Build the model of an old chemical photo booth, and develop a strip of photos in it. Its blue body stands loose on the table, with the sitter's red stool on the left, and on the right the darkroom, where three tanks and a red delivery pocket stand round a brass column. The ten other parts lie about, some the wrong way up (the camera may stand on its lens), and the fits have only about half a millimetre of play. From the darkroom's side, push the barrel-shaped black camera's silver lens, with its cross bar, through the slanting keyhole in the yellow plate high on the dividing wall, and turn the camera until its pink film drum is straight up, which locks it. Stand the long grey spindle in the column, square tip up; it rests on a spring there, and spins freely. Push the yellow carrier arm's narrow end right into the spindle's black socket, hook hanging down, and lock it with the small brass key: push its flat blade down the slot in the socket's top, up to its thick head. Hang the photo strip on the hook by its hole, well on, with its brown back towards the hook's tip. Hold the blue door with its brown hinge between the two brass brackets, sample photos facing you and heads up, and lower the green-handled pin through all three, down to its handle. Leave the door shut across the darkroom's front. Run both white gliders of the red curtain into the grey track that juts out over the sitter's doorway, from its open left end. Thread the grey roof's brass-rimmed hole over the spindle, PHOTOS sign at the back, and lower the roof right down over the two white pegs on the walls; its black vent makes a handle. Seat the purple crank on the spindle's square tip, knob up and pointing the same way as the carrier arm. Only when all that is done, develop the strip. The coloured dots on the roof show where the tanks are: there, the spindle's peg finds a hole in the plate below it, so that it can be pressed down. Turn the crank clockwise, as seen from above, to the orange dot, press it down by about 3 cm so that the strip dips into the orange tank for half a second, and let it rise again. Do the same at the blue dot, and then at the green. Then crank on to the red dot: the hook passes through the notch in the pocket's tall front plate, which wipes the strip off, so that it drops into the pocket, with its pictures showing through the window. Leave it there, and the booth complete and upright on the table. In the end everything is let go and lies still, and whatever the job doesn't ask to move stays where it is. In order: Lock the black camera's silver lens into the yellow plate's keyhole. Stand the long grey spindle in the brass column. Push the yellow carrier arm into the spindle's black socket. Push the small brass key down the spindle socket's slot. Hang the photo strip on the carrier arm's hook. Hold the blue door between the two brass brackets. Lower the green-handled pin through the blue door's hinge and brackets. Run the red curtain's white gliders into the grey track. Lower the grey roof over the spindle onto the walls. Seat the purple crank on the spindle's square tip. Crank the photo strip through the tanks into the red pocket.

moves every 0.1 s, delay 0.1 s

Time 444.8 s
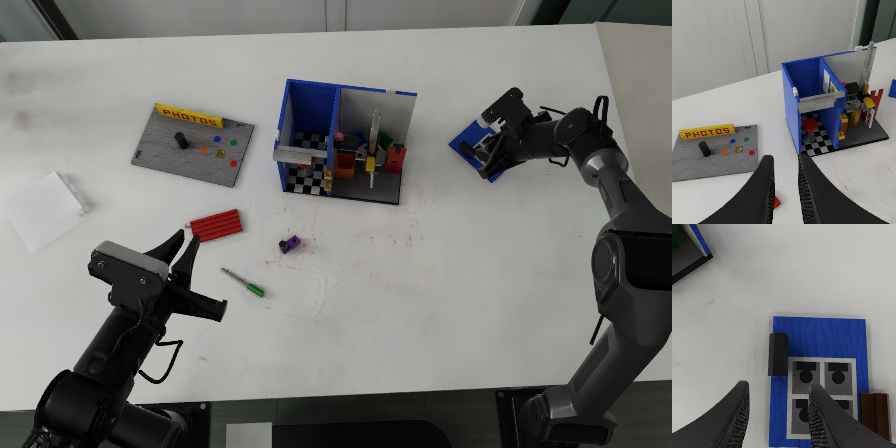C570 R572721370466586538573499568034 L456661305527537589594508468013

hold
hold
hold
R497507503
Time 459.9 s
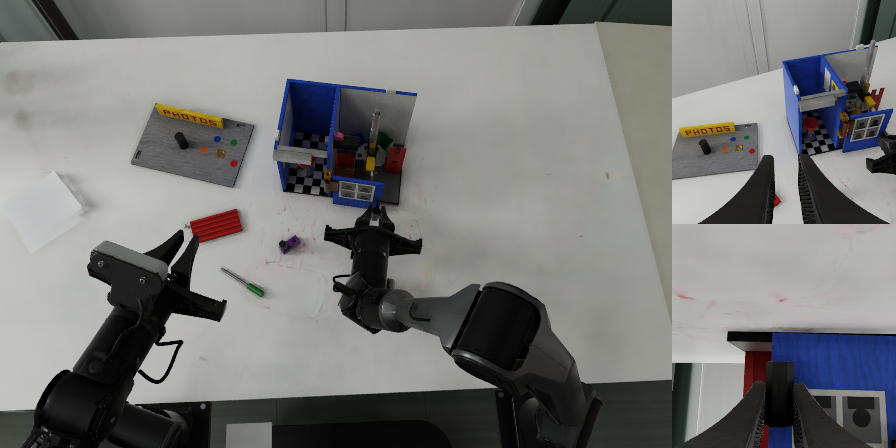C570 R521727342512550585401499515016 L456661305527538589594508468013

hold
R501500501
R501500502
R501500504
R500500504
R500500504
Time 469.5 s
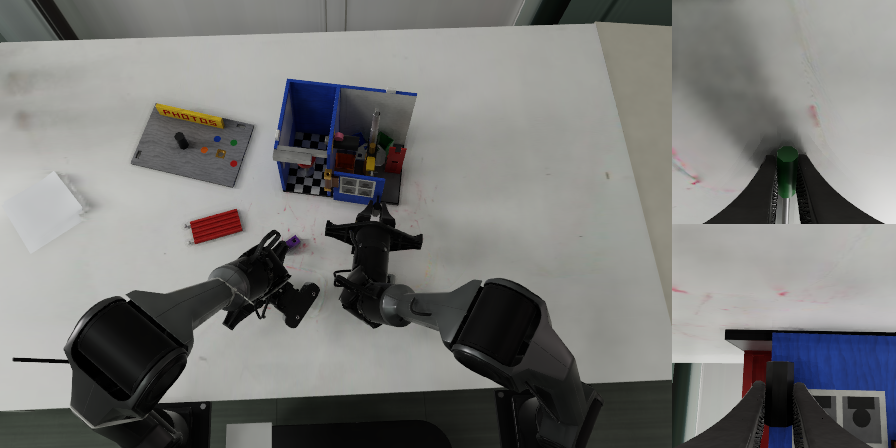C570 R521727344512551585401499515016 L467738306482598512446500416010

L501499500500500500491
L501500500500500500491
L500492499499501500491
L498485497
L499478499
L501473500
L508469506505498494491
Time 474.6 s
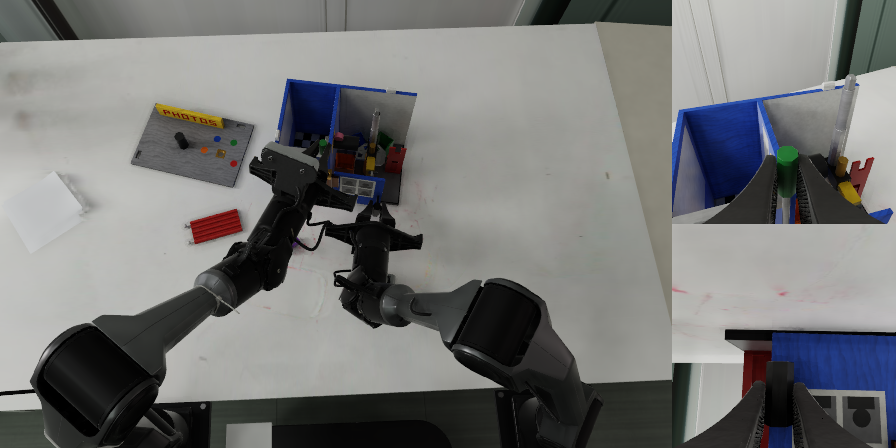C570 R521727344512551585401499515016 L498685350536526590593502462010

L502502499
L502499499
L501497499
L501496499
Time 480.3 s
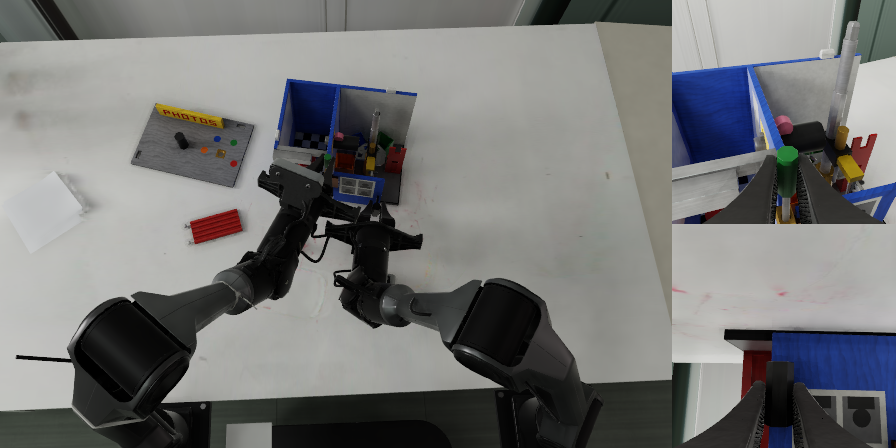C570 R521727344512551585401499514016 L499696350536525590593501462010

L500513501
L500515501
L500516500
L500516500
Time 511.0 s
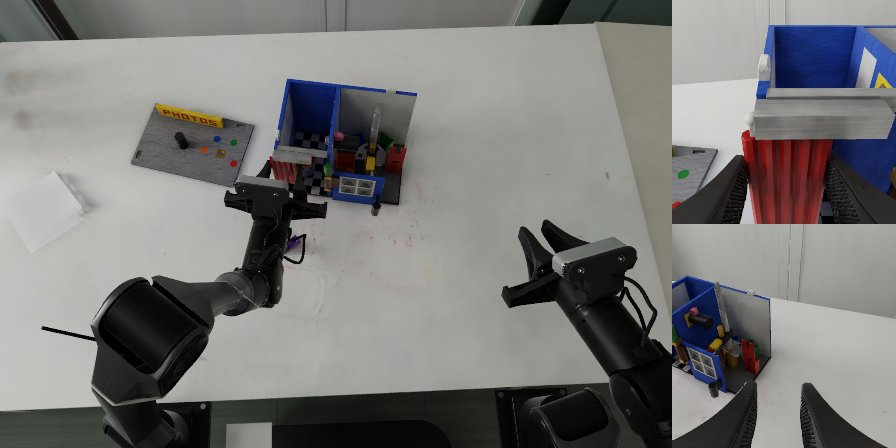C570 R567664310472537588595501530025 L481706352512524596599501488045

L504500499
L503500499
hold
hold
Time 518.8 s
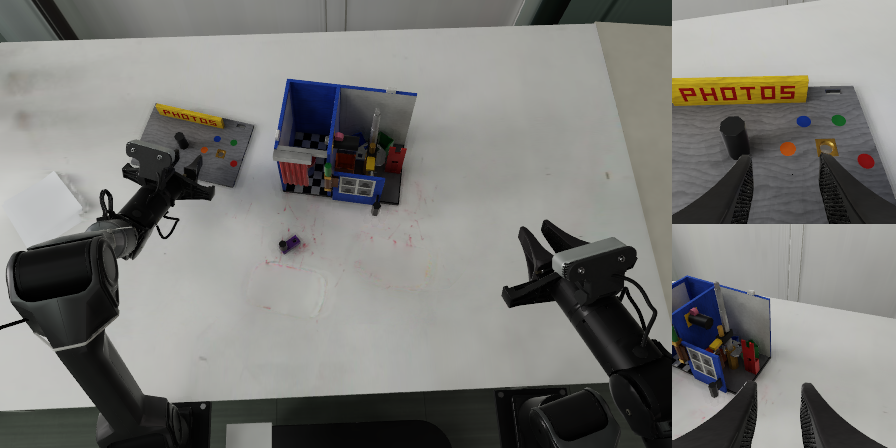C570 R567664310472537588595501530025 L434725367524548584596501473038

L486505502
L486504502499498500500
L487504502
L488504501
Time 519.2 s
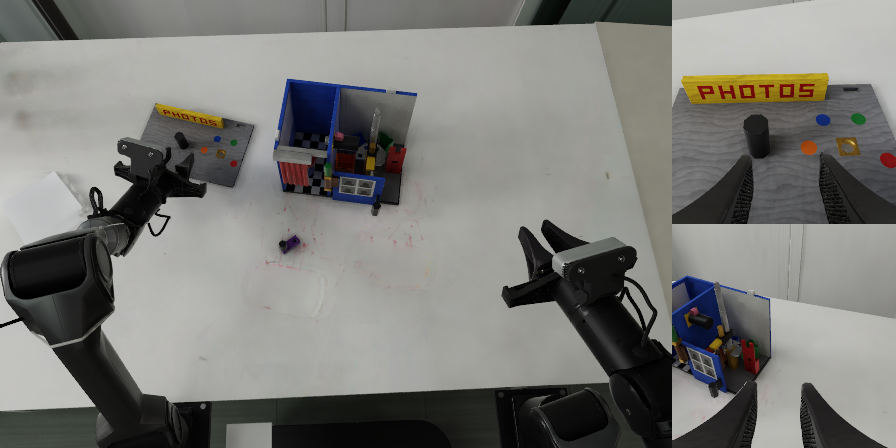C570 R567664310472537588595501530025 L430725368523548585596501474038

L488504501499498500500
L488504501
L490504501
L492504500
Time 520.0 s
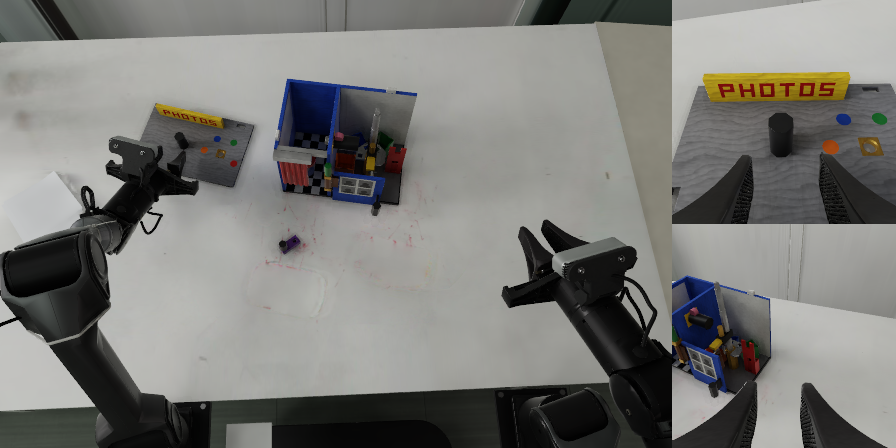C570 R567664310472537588595501530025 L426726369521548585597501475038

L498503498
L498502499
hold
hold
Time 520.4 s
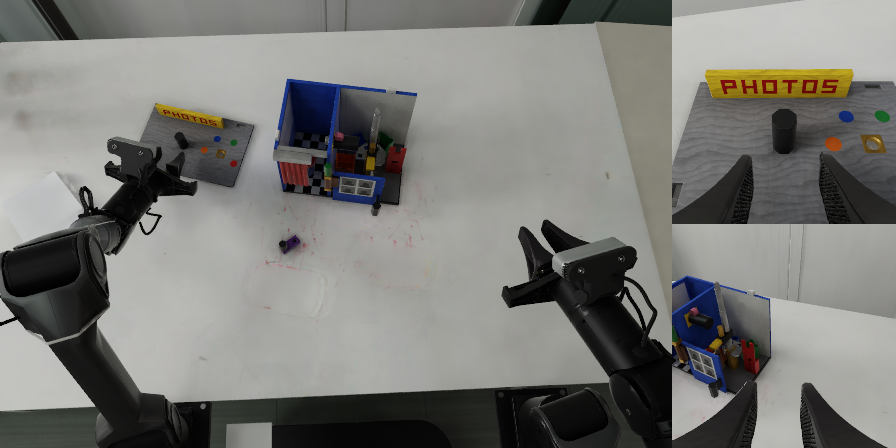C570 R567664310472537588595501530025 L425726369521549585597501476038

hold
hold
L502504507
L503508514
L504509517
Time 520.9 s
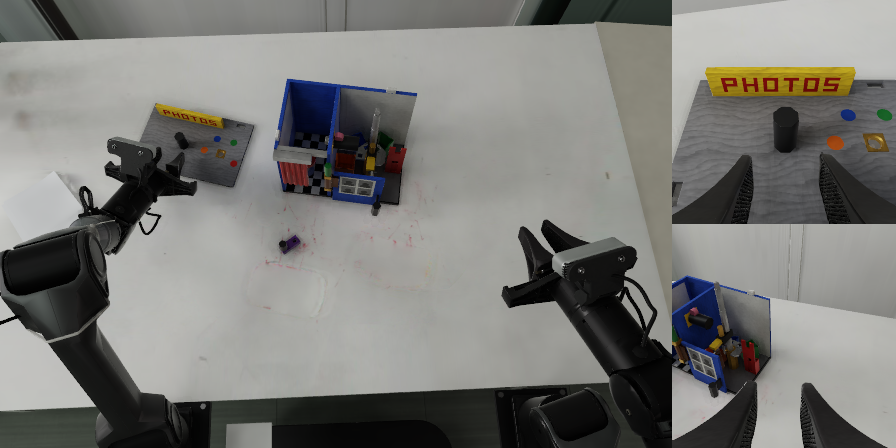C570 R567664310472537588595501530025 L425727369521549584597501476038

L506509518
L506506515
L506504513
L505503511
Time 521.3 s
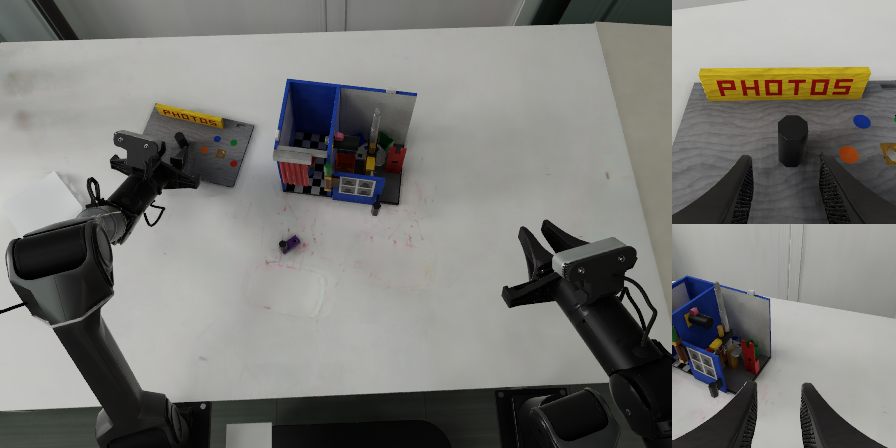C570 R567664310472537588595501530025 L426731374521550584597501475038

L505503510
L504501507
L504501507
L504501508
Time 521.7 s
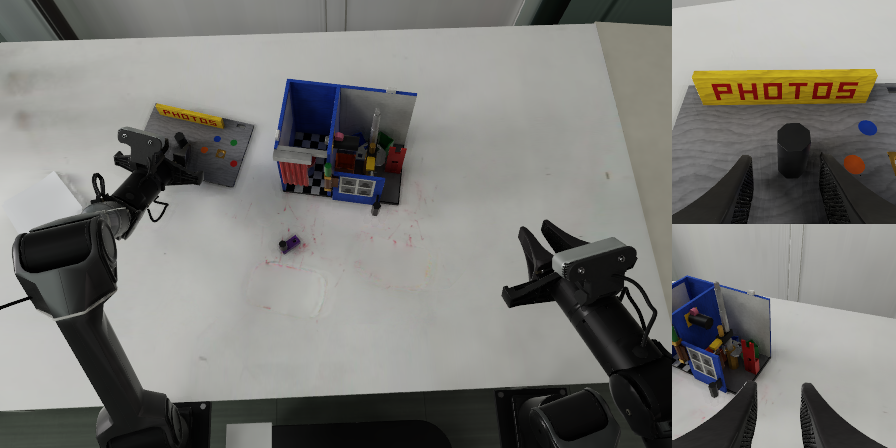C570 R567664310472537588595501530025 L426732377521550584597501475038

L504501507
L504501507
L504502508
L504501507
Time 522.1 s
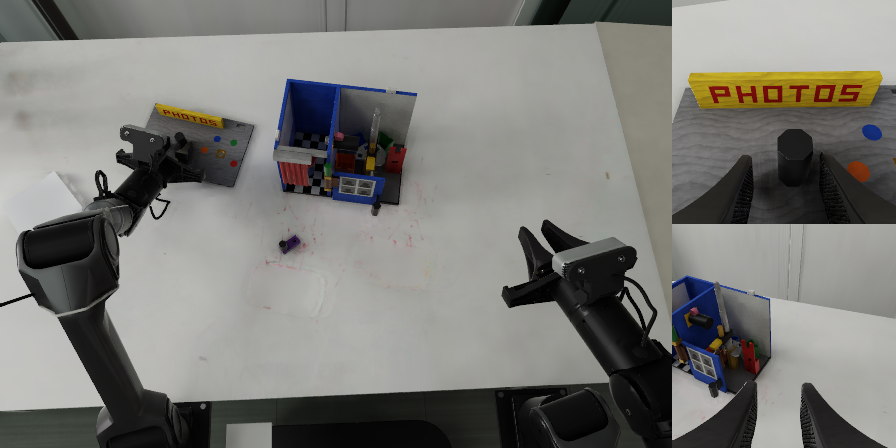C570 R567664310472537588595501530025 L427733378521550584597501475038

L504499505
L503498503
L503498503
L503498502
L503498502
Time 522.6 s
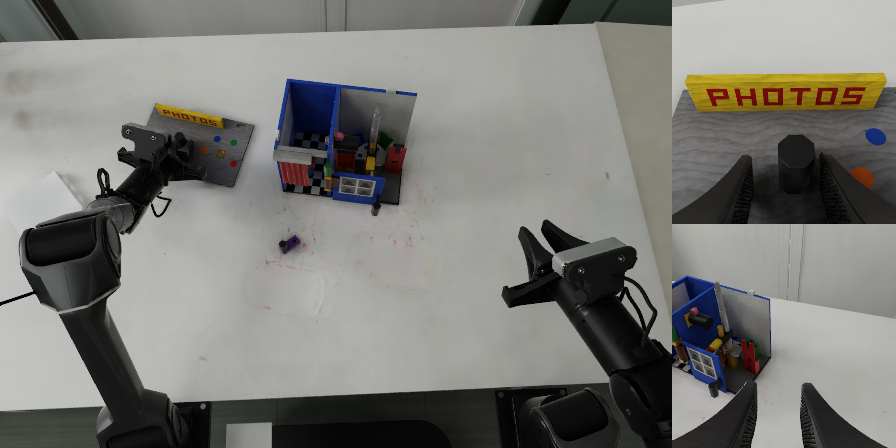C570 R567664310472537588595501530025 L427734379521550584597501475038

L502498502
L501499501
hold
hold
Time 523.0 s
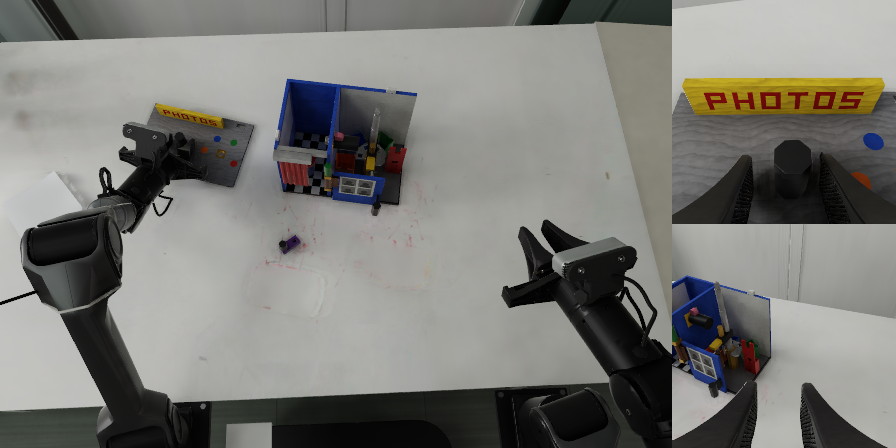C570 R567664310472537588595501530025 L427733380521549584597501476038

hold
L501500500500500500463
L500500500500500500463
L500500500500500500478
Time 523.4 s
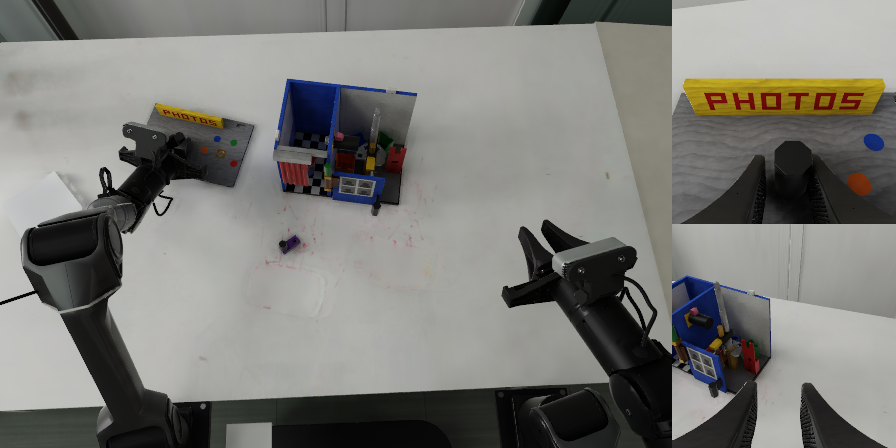C570 R567664310472537588595501530025 L428733380521549584597501476020

L500500500500500500484
L500500500500500500483
L500500500500500500483
L500494499
L500488498499500501490
L500482498
L501476499
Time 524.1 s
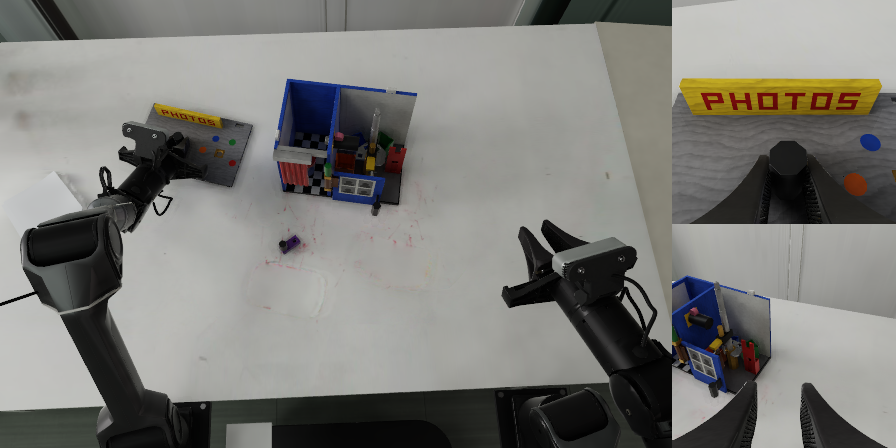C570 R567664310472537588595501530025 L427733380520551584597501477018

L504469505503501500490
L506465510505501501490
L513453518508502502490
L518442524511503503490
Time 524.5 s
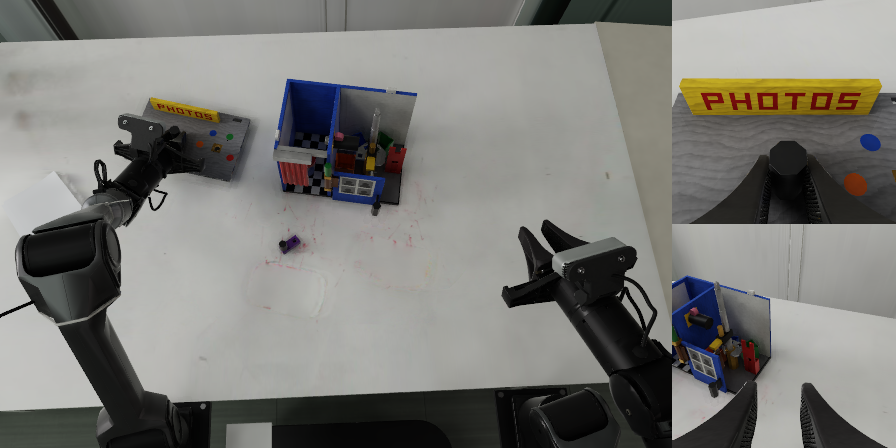C570 R567664310472537588595501530025 L427727381518551584597502478018

L522430524513503503490
L523424522513502503490
L524422518513501502490
L524422516513501501490
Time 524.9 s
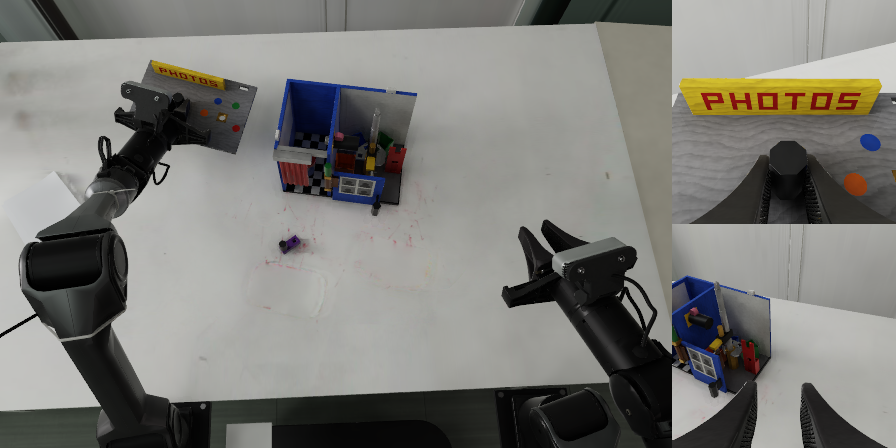C570 R567664310472537588595501530025 L433709388518543588597508477018

L526424512512501501490
L528425509512501500490
L534429503510500500490
L538432499508500499490
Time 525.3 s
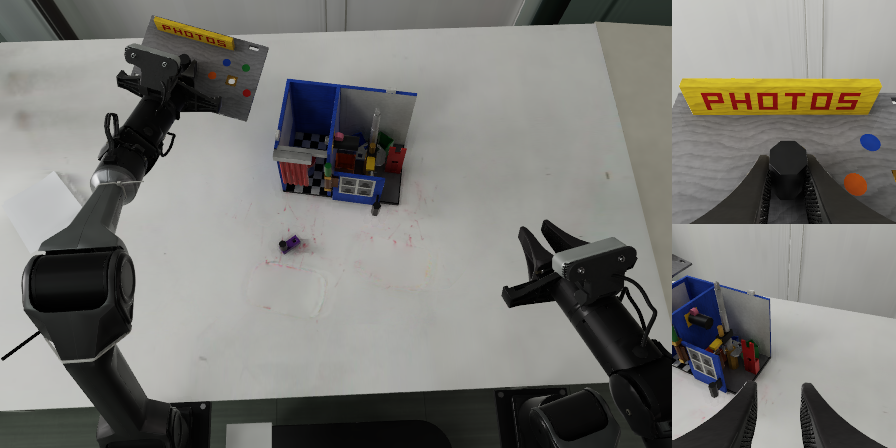C570 R567664310472537588595501530025 L441688393517534593597513478018

L544439493504498498490
L549444489502497496490
L547457484500497496490
L544467482499498497490
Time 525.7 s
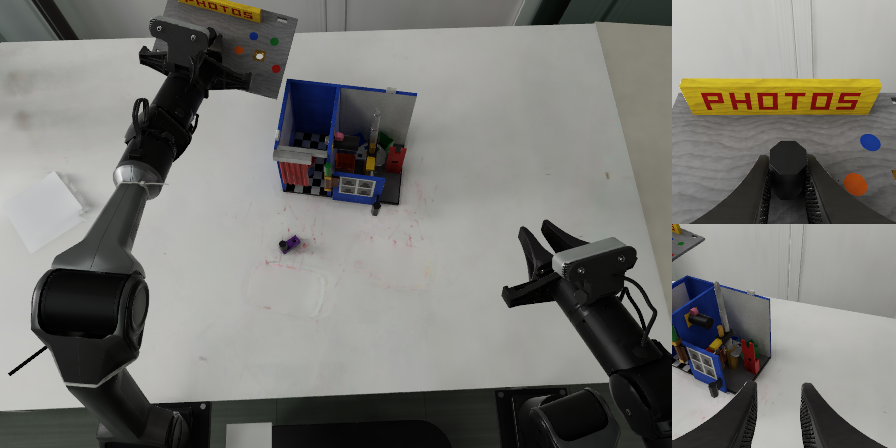C570 R567664310472537588595501530025 L456673392515532594597512480018

L539473482498498497490
L537479480497497496490
L537481478496496495490
L537483476496496495490
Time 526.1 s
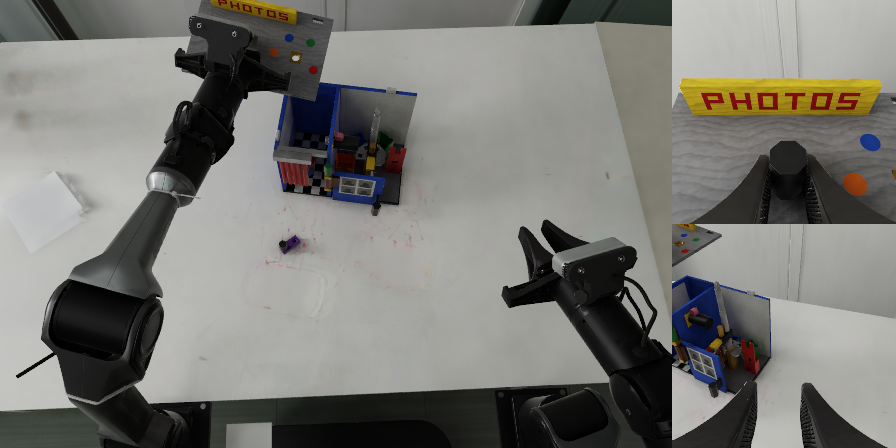C570 R567664310472537588595501530025 L470669386514537592598509482018

L524483484499498497490
L523486483499498498490
L525489481498498498490
L529491476497497497490
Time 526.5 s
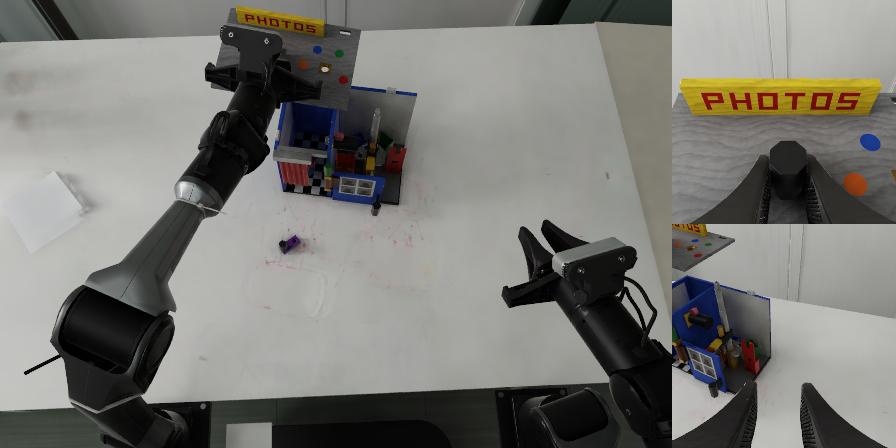C570 R567664310472537588595501530025 L480669381512543590599504485018

L533491473497497498490
L530490475497497498490
L520488482499497499490
L516488488
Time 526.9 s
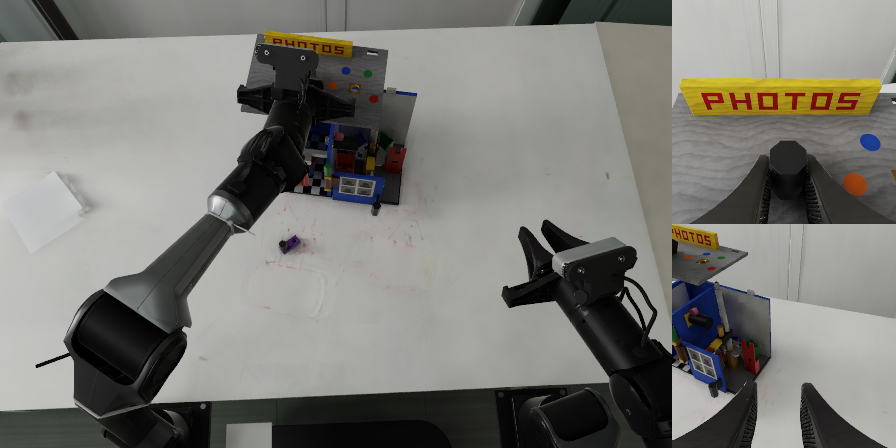C570 R567664310472537588595501530025 L492671372510549587599502487018

L515491491502500499490
L514492493
L513492494
L508492497
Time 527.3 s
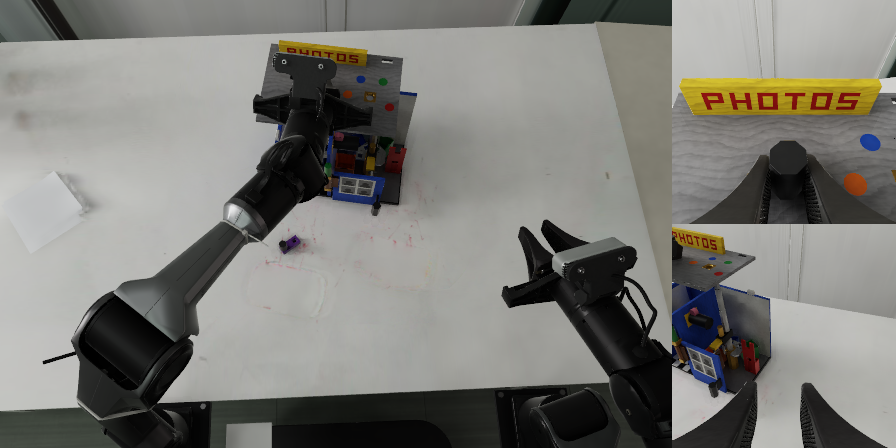C570 R567664310472537588595501530025 L497671369510550586599501488018

L504494499502500500490
L501497500
L500498500
L500500499
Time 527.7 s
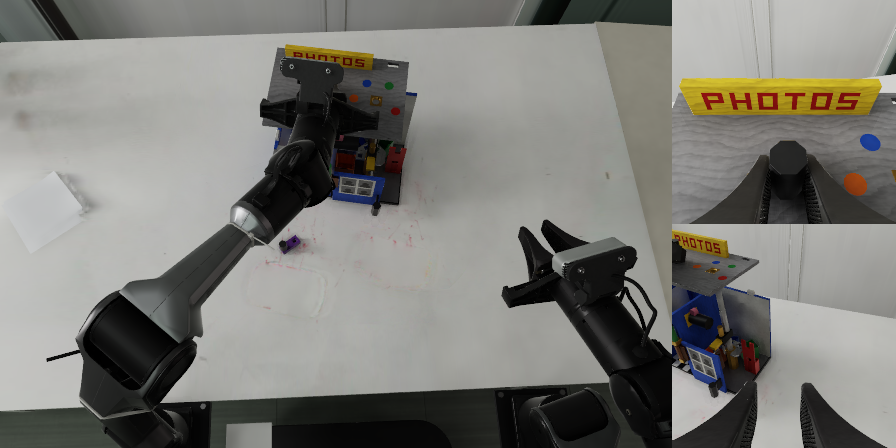C570 R567664310472537588595501530025 L499672368510550586599501488018

L501502499501500500490
L501501499
L502497500
L501495500
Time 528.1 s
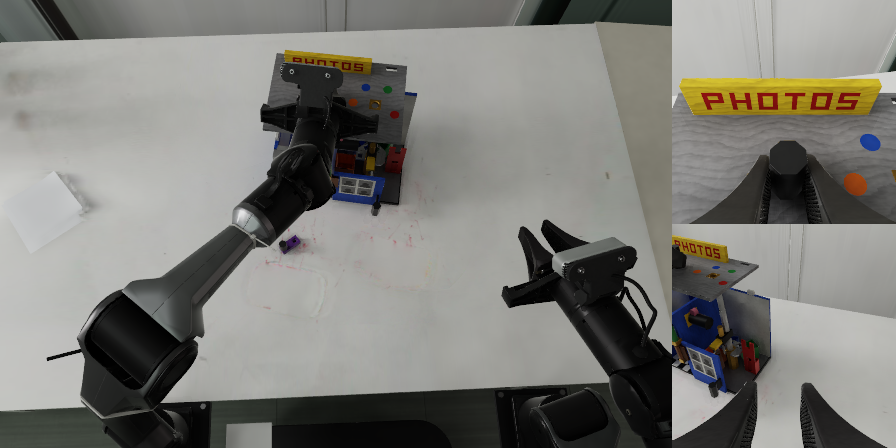C570 R567664310472537588595501530025 L498675368509551585599500489018

L502494500
L501493500
L501493501503502501490
L501494501
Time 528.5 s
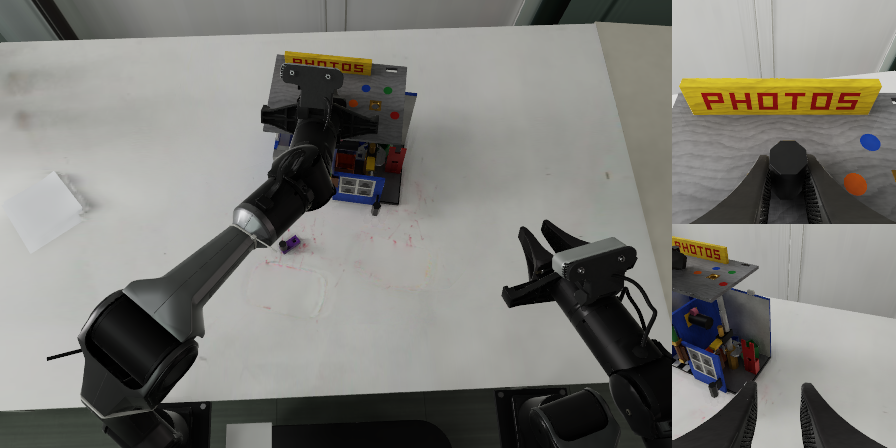C570 R567664310472537588595501530025 L498675368509551585599501489018

L501494500
L501495500
L500496500
L500497500
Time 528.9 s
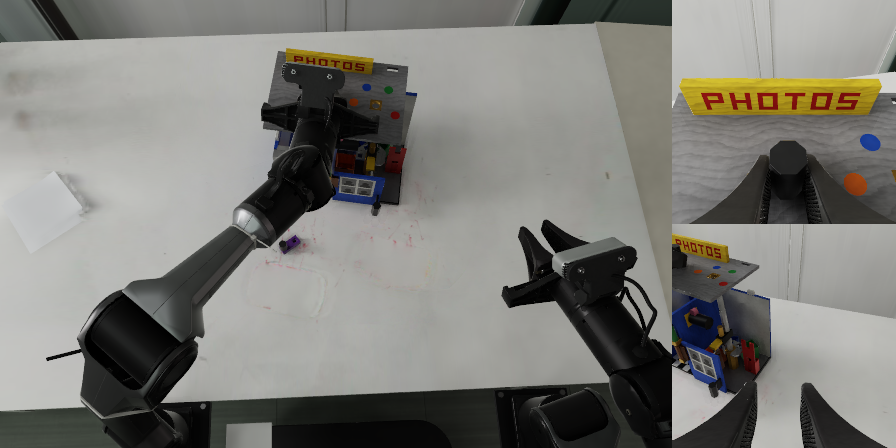C570 R567664310472537588595501530025 L499674368510550586599502488018

L500498500
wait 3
L501501500
L502503499
L502504499
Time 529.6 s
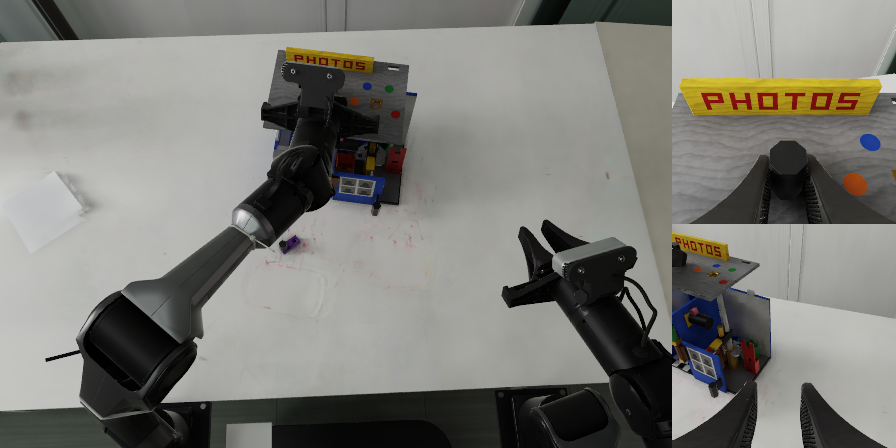C570 R567664310472537588595501530025 L499674368510549586599501488018

L502505499
L502505499
L502505500
L502506500
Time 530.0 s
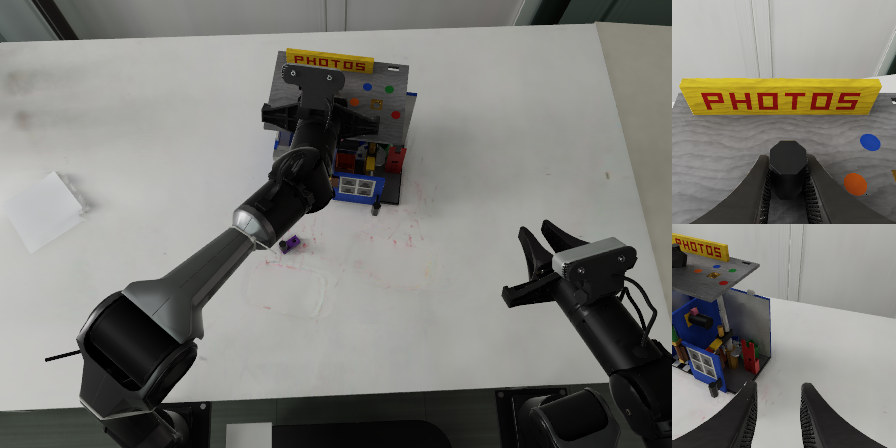C570 R567664310472537588595501530025 L499674368510549587599501488018

L502507500
L502510500
L502512500
L502514501
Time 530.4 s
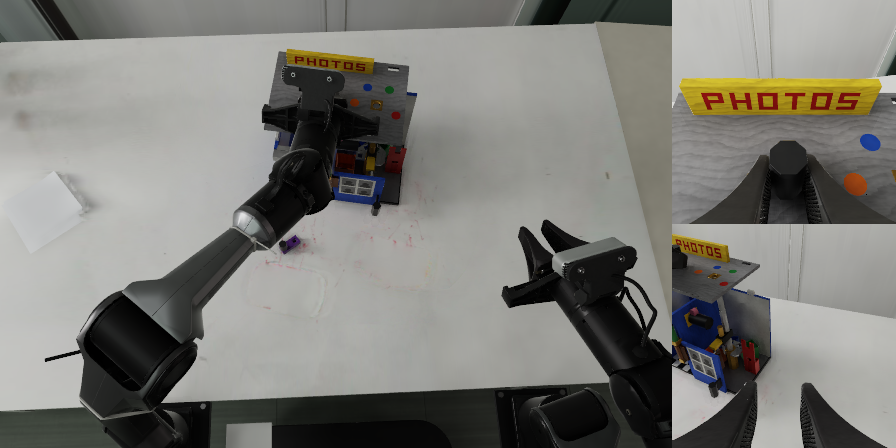C570 R567664310472537588595501530025 L499675368510548587599501488018

L502515501
L502513501
L501513501
L501514501
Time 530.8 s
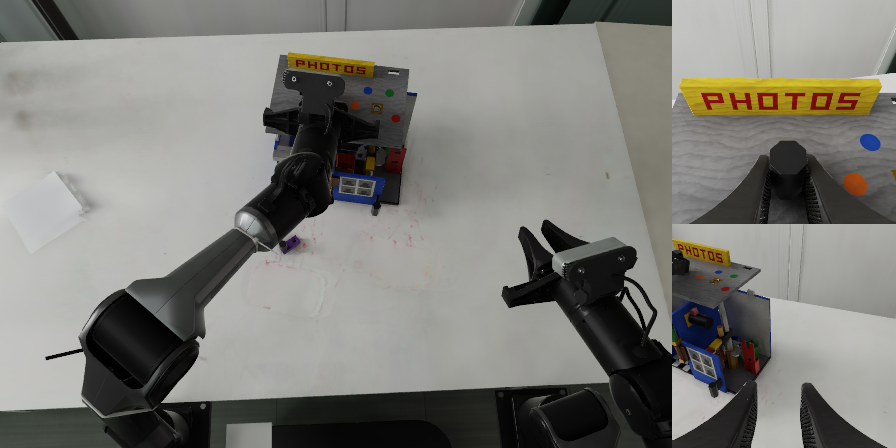C570 R567664310472537588595501530025 L499677368511548587599501487018

L501513501
L501511501
L500508500
L500507500
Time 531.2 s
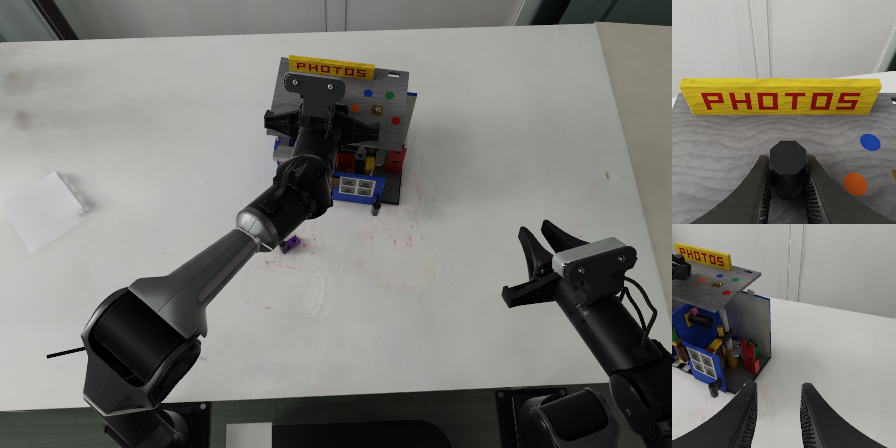C570 R567664310472537588595501530025 L500679368511548587599501487018

L500507500
L500506500
L500505500
L500502500
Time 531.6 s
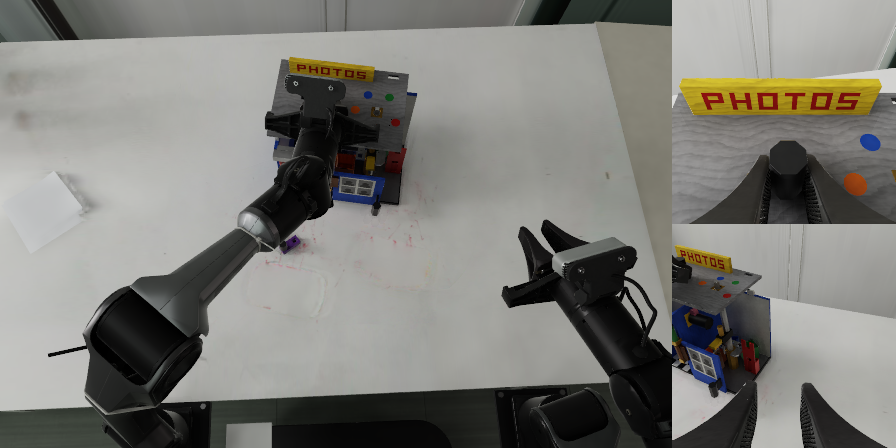C570 R567664310472537588595501530025 L500680368511549587599501487018

hold
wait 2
L499503501
L499507502
L500510502
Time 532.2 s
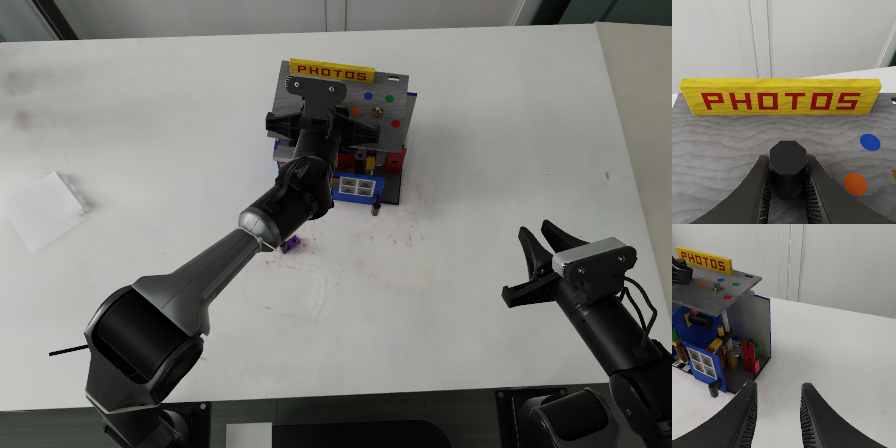C570 R567664310472537588595501530025 L500681368510549586599501487018

L500511502
L501509501
L501508501
L500508501
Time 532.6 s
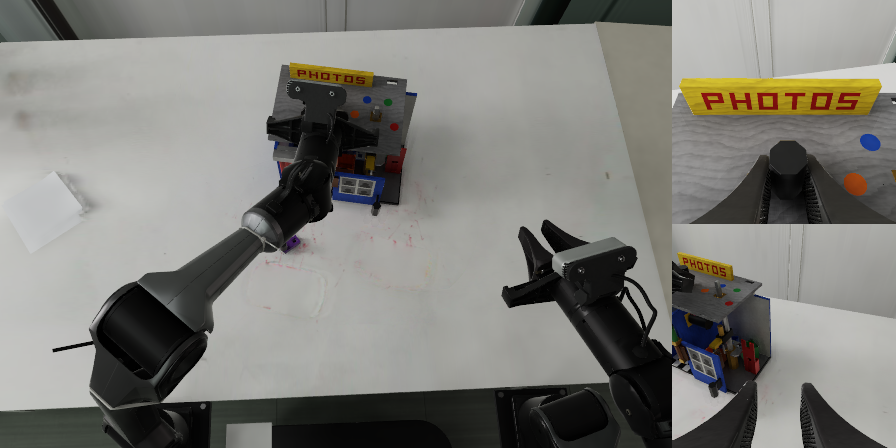C570 R567664310472537588595501530025 L499684368510549586599502488018

L500509501
L500507501
L500504501
hold
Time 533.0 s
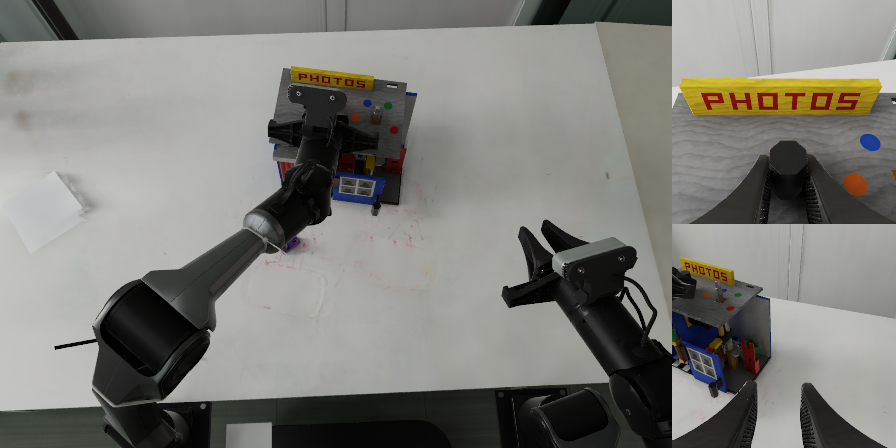C570 R567664310472537588595501530025 L500686368510549586599502487018

hold
hold
L499502501
L499504501
L499506501
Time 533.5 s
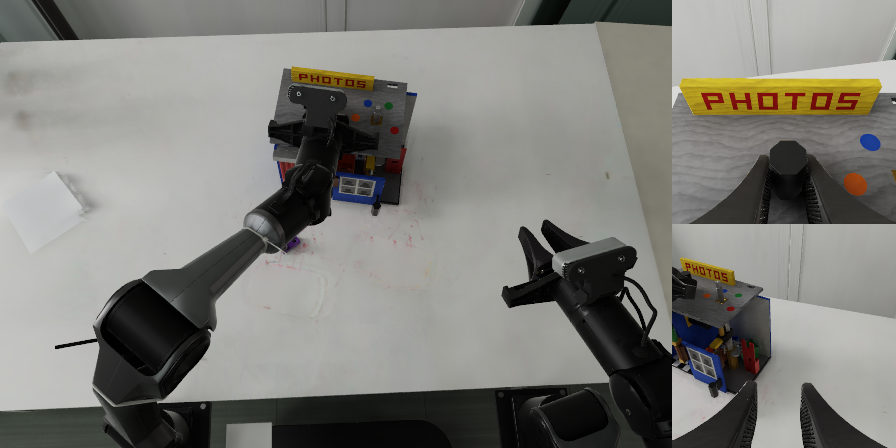C570 R567664310472537588595501530025 L500687368510549587599501487018

L499507500
L499508500
L498509500
L498508500
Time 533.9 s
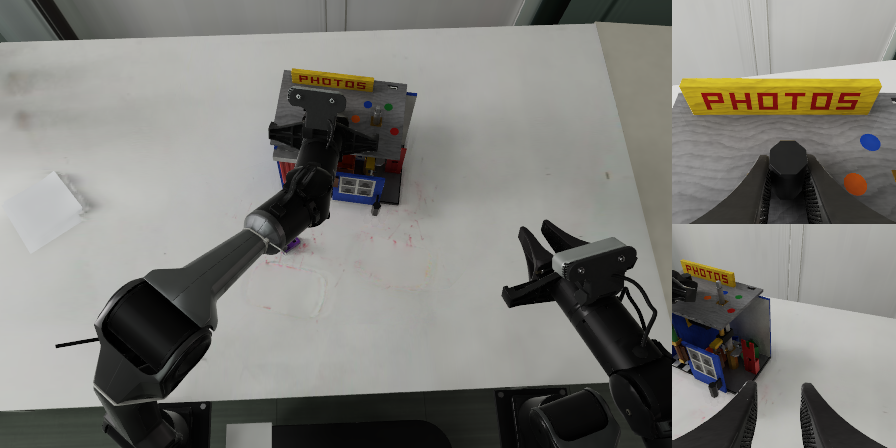C570 R567664310472537588595501530025 L500688369511549587599501487018

L499506500
L500504500
L500502500
L499502501
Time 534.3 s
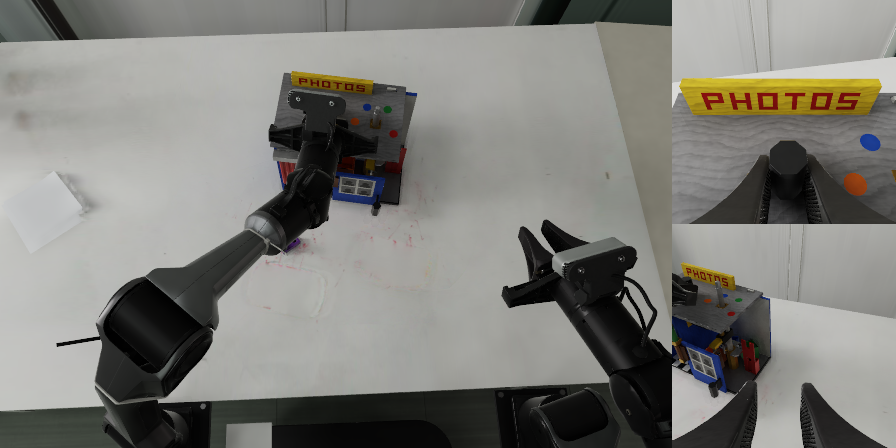C570 R567664310472537588595501530025 L500689368511549587599501487018

hold
L500502500499500500514
L500501500499500500510
L500501500499500500508
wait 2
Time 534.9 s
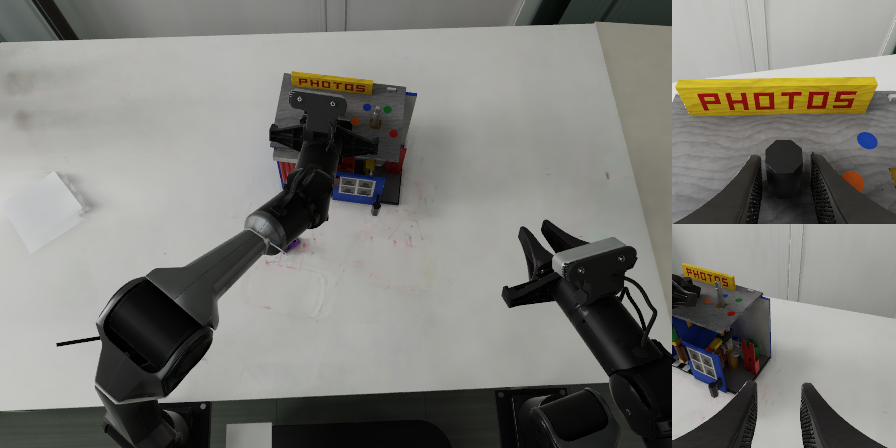C570 R567664310472537588595501530025 L500690368511549586599502486028

hold
L498497498
L497494494501499500500
L496493491
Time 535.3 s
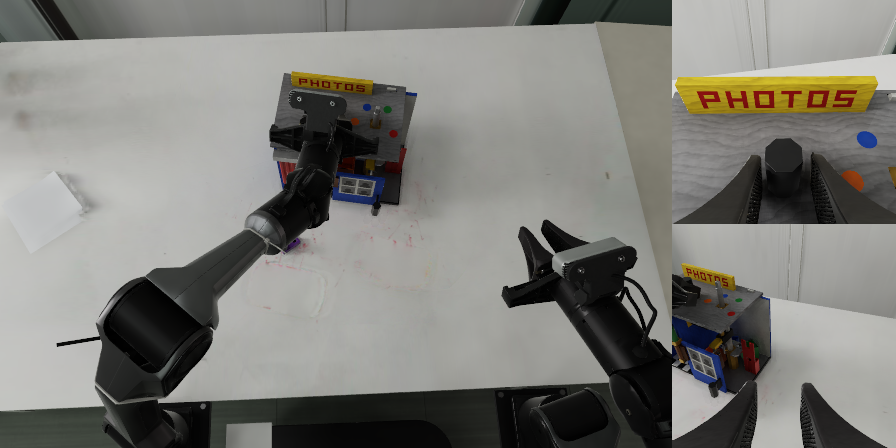C570 R567664310472537588595501530025 L500690368511550586599501487028

L495492488
L495492485
L495491482
L499490480501502501500
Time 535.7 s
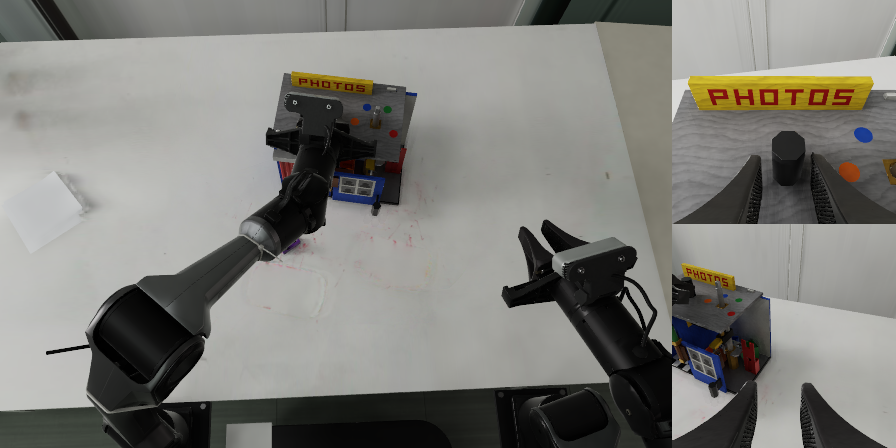C570 R567664310472537588595501530025 L499687365512549586599500487028

L502490480500505501500
L496492483500512504500
L489494485501517506500
L480494484502521508500
